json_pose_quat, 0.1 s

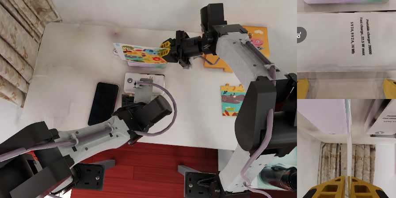R 412 -25 120, 3 86 -52, -100 1 -4, 2. L 280 26 23, 66 1 -75, 0 -100 -1, 86. Camera 97 -7 698, 26 2 -97, 8 -100 0
{"right": {"position": [0.412, -0.025, 0.120], "rotation": [0.363, -0.621, 0.610, 0.333], "gripper": 0.002}, "left": {"position": [0.280, 0.026, 0.023], "rotation": [0.006, -0.936, 0.004, -0.352], "gripper": 0.086}}

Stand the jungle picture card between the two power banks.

{"right": {"position": [0.423, -0.025, 0.098], "rotation": [0.357, -0.620, 0.613, 0.335], "gripper": 0.000}, "left": {"position": [0.284, 0.024, 0.022], "rotation": [0.002, -0.938, 0.004, -0.348]}}
